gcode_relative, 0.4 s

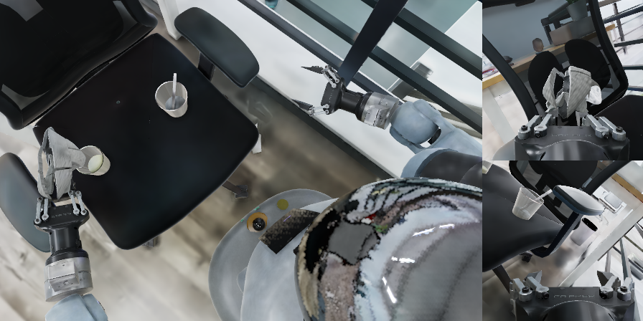R 341 -298 569, 88 31 -36, 47 -67 58, 84. L 469 268 709, 92 -34 -20, -40 -84 -37, 28. Camera 138 57 1385, 16 -13 -98, -63 -78 0

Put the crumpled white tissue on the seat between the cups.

T1 G91 G1 X-1.3 Y-3.3 Z-36.4 A2.8 B5.0 C-5.4 S84.9
T2 G91 G1 X2.9 Y45.4 Z-2.9 A-6.2 B5.5 C5.0 S22.7
